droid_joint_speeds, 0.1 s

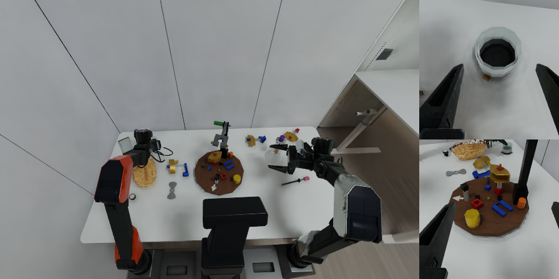R joints -12 92 -56 4 82 -43, 311 -228 213, 31 95 -11, 95 -31 2, 91. L joints -3 118 -74 -8 11 -7, 522 334 61, 78 13 -62, 16 -99 0, 68. Camera -75 21 831, 62 0 -79, -3 -100 -2

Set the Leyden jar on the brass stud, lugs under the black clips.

[0.00, 0.00, 0.00, 0.00, 0.00, 0.00, 0.00, 0.03, 0.17, -0.12, -0.08, -0.02, 0.01, 0.26]
